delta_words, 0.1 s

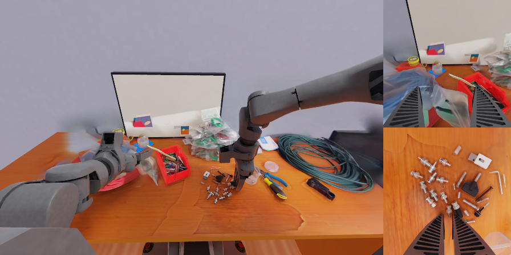R 200 560 450, 0 100 -1, 5 1 100, 18. L -227 404 491, 0 48 88, 100 -1 0, 119. Base. Camera 575, 0 50 86, 100 -1 0

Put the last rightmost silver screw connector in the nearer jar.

R left 4 away 1 open 1 B500500500
